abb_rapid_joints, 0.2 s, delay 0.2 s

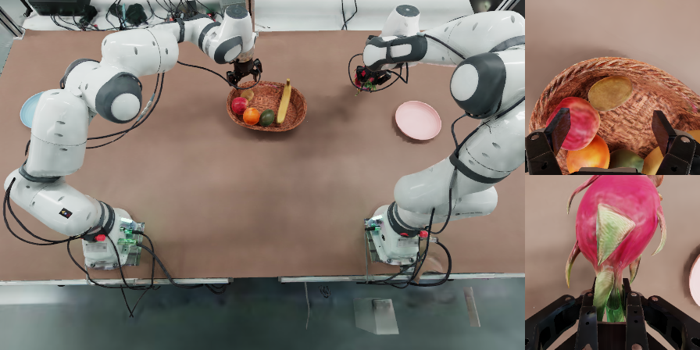R joints -6 11 10 -128 -3 139 22, 546 -477 139, -1 0 -100, -24 -97 0, 27. L joints -32 48 -14 -73 12 123 -75, 573 23 121, 3 -3 -100, 47 -88 4, 80. Camera -233 -20 1101, 37 -2 -93, -2 -100 1
T_ROB_R: MoveAbsJ [-5.6,10.8,10.1,-127.6,-3.2,139.5,21.8], vmax, fine, tool0;
T_ROB_R: g_MoveTo 27.2;
T_ROB_L: MoveAbsJ [-32.1,47.7,-14.3,-72.8,12.1,122.8,-75.1], vmax, fine, tool0;
T_ROB_L: g_MoveTo 80.4;

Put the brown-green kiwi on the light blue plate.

T_ROB_R: MoveAbsJ [-5.7,11.2,10.3,-127.0,-2.9,139.2,21.5], vmax, fine, tool0;
T_ROB_R: g_MoveTo 0.0;
T_ROB_L: MoveAbsJ [-32.1,47.7,-14.2,-72.7,12.1,122.7,-75.1], vmax, fine, tool0;
T_ROB_L: g_MoveTo 80.1;
